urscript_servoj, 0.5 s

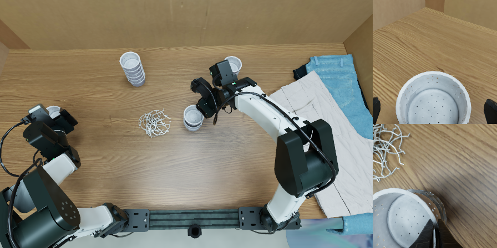R joints 22 113 80 -37 -23 -20, 388 -31 98, 15 47 -87, 73 -65 -22, 4. L joints 36 94 31 40 0 0, 345 500 125, 75 54 -39, 59 -81 0, 90. Camera 75 32 801, 33 -2 -94, -2 -100 1
servoj([0.3841, 1.9699, 1.4049, -0.6498, -0.3937, -0.3496]) # right
rq_move(242) # right
servoj([0.6259, 1.6378, 0.5400, 0.6947, -0.0062, 0.0014]) # left
rq_move(2) # left

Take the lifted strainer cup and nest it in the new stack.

servoj([0.3852, 2.0088, 1.4105, -0.6617, -0.3926, -0.3482]) # right
rq_move(255) # right
servoj([0.6295, 1.7657, 0.5918, 0.7642, 0.0066, 0.0066]) # left
rq_move(1) # left
